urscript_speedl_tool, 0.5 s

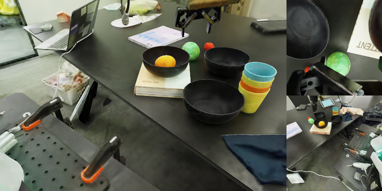R 181 258 711, 7 97 25, -99 9 -6, 89. Camera 410, -2 60 80, 100 3 0

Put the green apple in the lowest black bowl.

speedl(in_tool([-0.078, -0.027, 0.071, -0.07, -0.07, 0.01]), a=5)
rq_move(1)
